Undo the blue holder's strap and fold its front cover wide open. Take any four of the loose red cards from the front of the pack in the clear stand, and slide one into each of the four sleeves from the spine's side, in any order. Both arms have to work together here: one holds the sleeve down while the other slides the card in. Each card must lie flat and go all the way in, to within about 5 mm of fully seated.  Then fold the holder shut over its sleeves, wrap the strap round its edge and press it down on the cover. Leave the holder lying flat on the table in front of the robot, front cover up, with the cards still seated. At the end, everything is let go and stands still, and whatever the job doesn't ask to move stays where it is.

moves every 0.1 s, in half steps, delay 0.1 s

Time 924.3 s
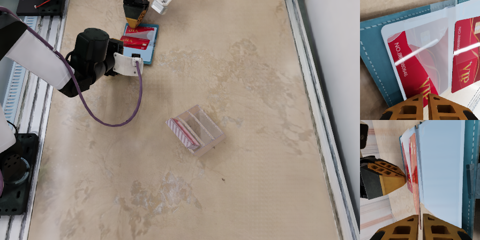C564 R459683396527549583483587454001 L464688416482575436478434428000

R498504500 L477576554540504507500
R500504498500498500506 L477576554540504507500
R502504498 L477576554540504507500
R502502500500496500500 L477576554540504507500
R504502500 L477576554540504507500
R506502500500496500500 L477576554540504507500
R508502500500496500500 L477576554540504507500
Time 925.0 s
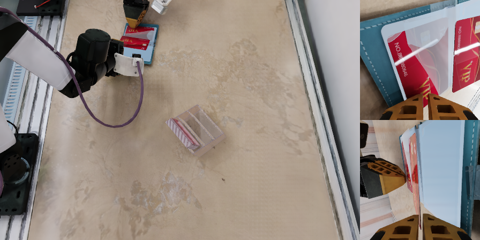C564 R460683395526549583483587454001 L464688416482575436478434428000

R508500502500494500500 L477576554540504507500
R510500502 L477576554540504507500
R510500504 L477576554540504507500
R508500506 L477576554540504507500
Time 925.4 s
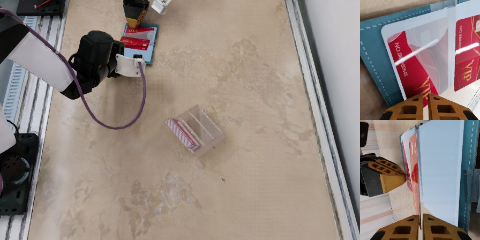C564 R460683394524549584484587454001 L464688416482575436478434428000

R508500506 L477576554540504507500
R508500506 L477576554540504507500
R508500506 L477576554540504507500
R508500506 L477576554540504507500
R508500506 L477576554540504507500
R508500506 L477576554540504507500
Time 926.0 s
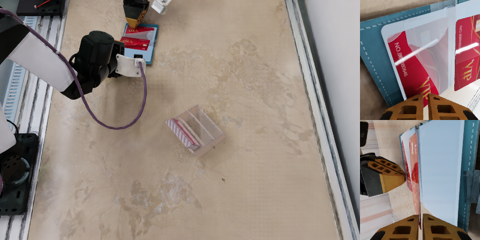C564 R460683394523549584485587453001 L464688416482575436478434428000

R506500506 L477576554540504507500
R506500504 L477576554540504507500
R506500504 L477576554540504507500
R506500504 L477576554540504507500
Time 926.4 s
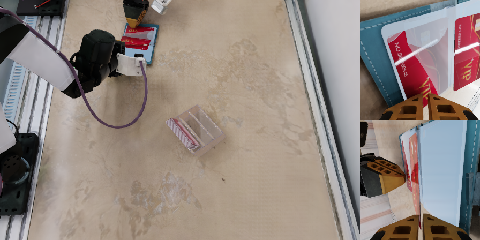C564 R460683395523550584485587453001 L464688416482575436478434428000

R504500504 L477576554540504507500
R504500504 L477576554540504507500
R504500504 L477576554540504507500
R504500504 L477576554540504507500
R504500504 L477576554540504507500
R504500504 L477576554540504507500
R504500504 L477576554540504507500
R504500504 L477576554540504507500
R504500504 L477576554540504507500
L477576554540504507500
L477576554540504507500
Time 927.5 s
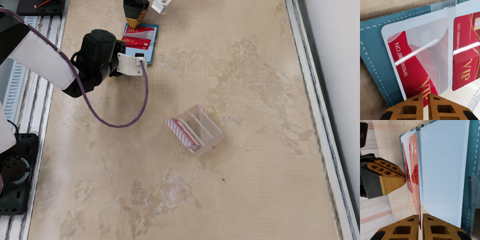C564 R461683395523550584485587453001 L464688416482575436478434428000

L477576554540504507500
L477576554540504507500
L479564546534504507500
L483552538530506505500
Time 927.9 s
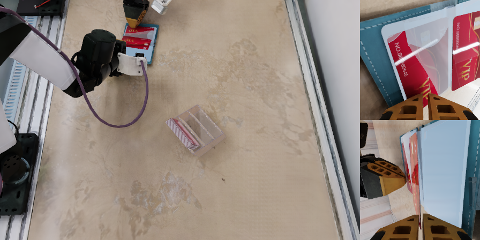C564 R461683395523549584485587453001 L464688416482575436478434428000

L485546534526504504500
L489538528522504502500
L492532522516504500500
L496524516514504500500
L494526516514504500500
L494526518514502500500
L494530520516502500500
L494536522516502500500
L494534520516502500500
L494534522516502500500
L494534522516502500500
L494534520516502500500
L494534520516502500500
L494534520516502500500
L494534520516502500500
L494534522516502500500
R500500500500500500490 L494534522516502500500
R500500504 L494534520516502500500
R500502506 L494534520516502500500
R500502508 L494534520516502500500
R500504510 L494534520516502500500
R500504512 L494534522516502500500
R502504512 L494534522516502500500
R502504512 L494534520516502500500
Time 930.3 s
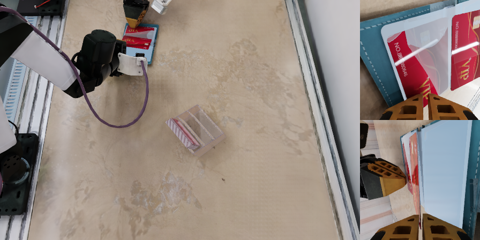C564 R461683396523549584485587454001 L464688416482575436478434428000

R502504512 L494534520516502500500
R502504510 L494534520516502500500
R502504510 L494534522516502500500
R502504510 L494534522516502500500
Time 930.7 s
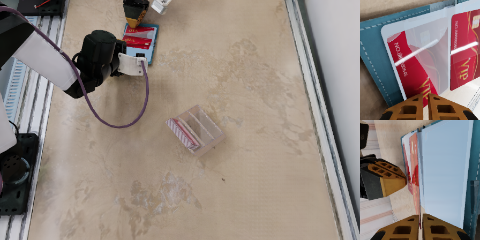C564 R461683396523548584485588454001 L464688416482575436478434428000

R502504510 L494534520516502500500
R502504510 L494534520516502500500
R502504510 L494534520516502500500
R502504508 L494534520516502500500
R500502506 L494534522516502500500
R500502502498500500500 L494534520516502500500
R500500500 L494534520516502500500
R500500496500500500500 L494534520516502500500
L494534522516502500500
L494534522516502500500
R496500500 L494534520516502500500
R496500500 L494534522516502500500
R496500498 L494534520516502500500
R496500500 L494534522516502500500
R496500500 L494534520516502500500
R496500498 L494534520516502500500
R496500498 L494534522516502500500
R496500500 L494534522516502500500
R496500498 L494534520516502500500
R496500500 L494534520516502500500
R496500500 L494534522516502500500
R496500498 L494536520516502500500
R496500498 L494534520516502500500
R496500498 L494534522516502500500
R496500500 L494534522516502500500
R496500498 L494534520516502500500
R496500498 L494534520516502500500
R496500498 L494534520516502500500
R496500498 L494534522516502500500
R496500498 L494534520516502500500
R496500498 L494534520516502500500
R496500498 L494534520516502500500
R496500498 L494534520516502500500
L496528520514502500500
L498520518510502500500
L498516518510502500500
L500514518508502500500
L500510516506502500500
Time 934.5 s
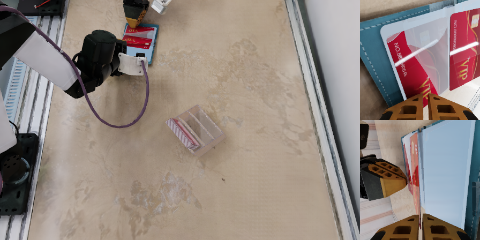C564 R461683396523548585485588454001 L464688416482575436478434428000

L500508516
L500504514504500502500
L502502514
L502502514
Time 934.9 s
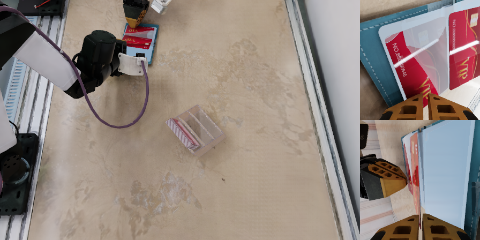C564 R461683396523548585485588455001 L464688416482575436476434429000

L502502514
L500508516506498504500
L500512516508498504500
L500512514506498502500
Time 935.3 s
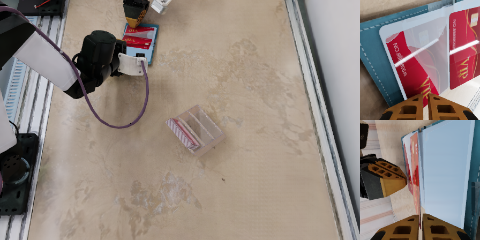C564 R461683396523548585485588455001 L464688416482575437476434428000

L500506510
L500506510
L500506510
L500506510
L500506510
L500506510
L500506508
L500506506
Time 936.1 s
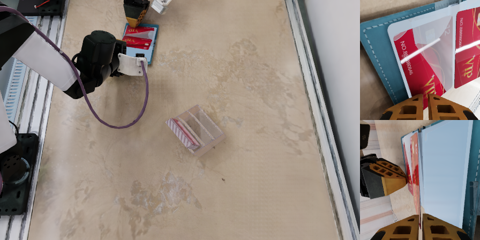C564 R461683396523548585485588454001 L464689417482576438476435428000

L498506506
L498506506
L498506506
L498506506
L498506506
L498506506
L498506506
L498506506
L500506506
L498506506
L498506506
L498498504500496504500
L498490502498494506500
L498488502496494504500
L500484500496492504500
L500482498494492504500
L500478496494492504500
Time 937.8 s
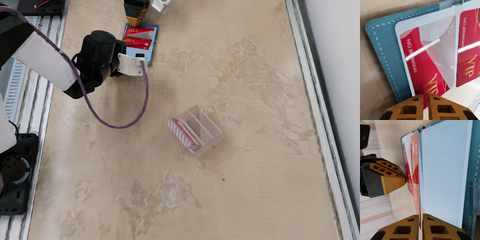C564 R461683396523548585485588454001 L464689418482576437478435427000

L502476492494494504500
L504476486494496504500
L506476484494496504500
L508476482494496506500
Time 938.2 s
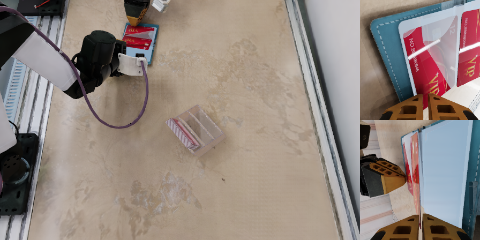C564 R461683396523548585485588454001 L464689418482576438478435427000

L508474480492496504500
L508474480492496504500
L504474482492496504500
L504474482492496504500
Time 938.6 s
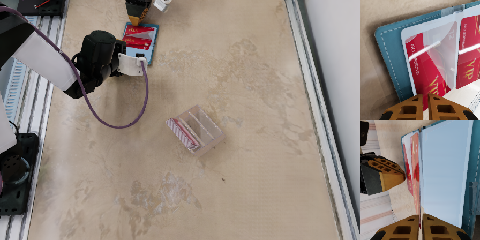C564 R461683396523548585485588454001 L465688418482576438479435427000

L504476484494498502500
L504478488494498500500
L504478488494498500500
L504478486494498500500
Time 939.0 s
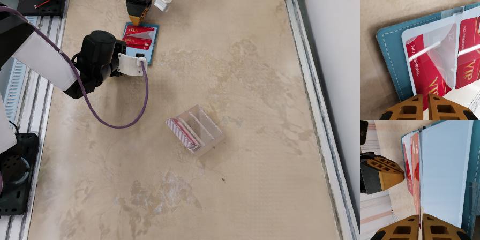C564 R461683396523548585485588454000 L466688418483577438479436426000

L504478484492498500500
L504478484492498500500
L504476484492498500500
L504476484492498500500
L504478484492498500500
L504478484492498500500
L504478484492498500500
L504476484492498500500
L504478484492498500500
L504478484492498500500
L504478484492498500500
L504478484492498500500
L504478484492498500500
L504478484492498500500
L502478486492500500500
L500480486492500500500
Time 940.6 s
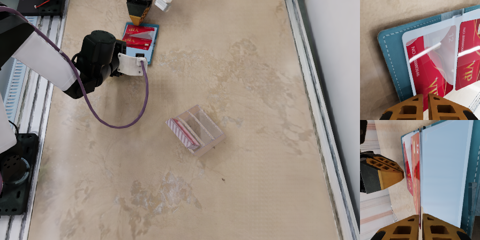C564 R461683396523548585485588454000 L466688418483577438480436426000

L500484490494500500500
L498488492
L500488492
L500488492
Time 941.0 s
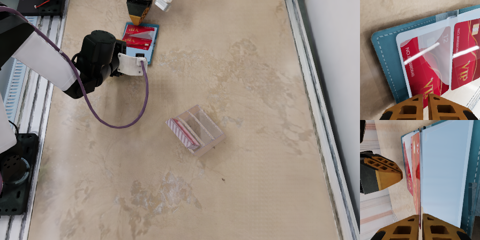C564 R461683396523548585485588454000 L466687418482576437480435427000

L500488492
L500488494
L500488494
L500490494
L502490494
L502490496
L502490496
L502490496
L502490496
L502490496
L502492496
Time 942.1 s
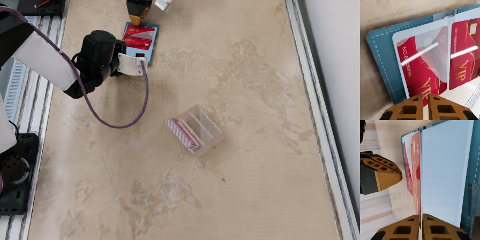C564 R461683396523548585485588454000 L466687417482575436481434427000

L502492498
L502494498
L502494498
L502494498
L508500510
L514504522502502500500
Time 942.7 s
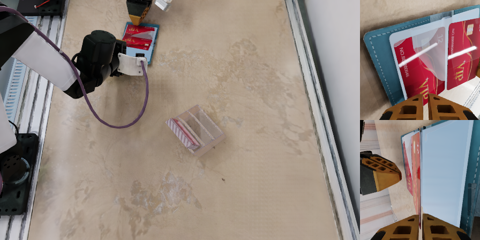C564 R461683396523548585485588454000 L466686417482575436481433428000

L517508528
L515518532
L503538528502502502500
L496548522
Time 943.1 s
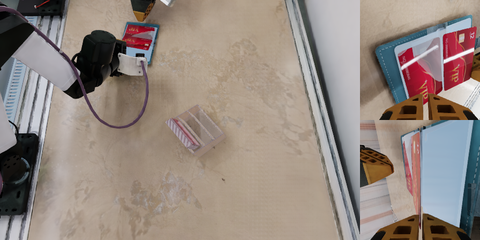C564 R461683396523548585485588454000 L470684418484575435478434428000

L494548516
L494548516
L496548516
L496546516
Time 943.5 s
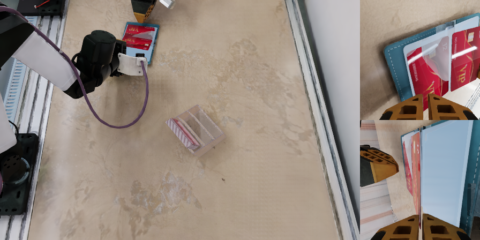C564 R461683396523548585485588454000 L470686419483574435479433429000

L496546516
L494544516
L492542516
L492534514
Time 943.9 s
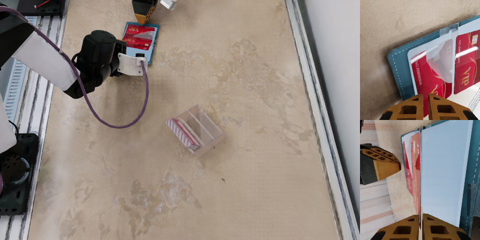C564 R461683396523548585485588454000 L470687419483574435478433429000

L490528510502498504500
L490528510
L490528512
L490528512
L490528512
L490528512
L490528512
L494526510
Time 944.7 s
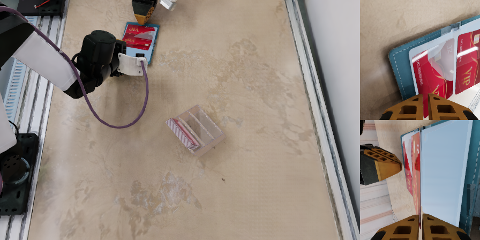C564 R461683396523548585485588454000 L470688419483574435479433429000

L498520508
L500516504
L498512502
L498512502
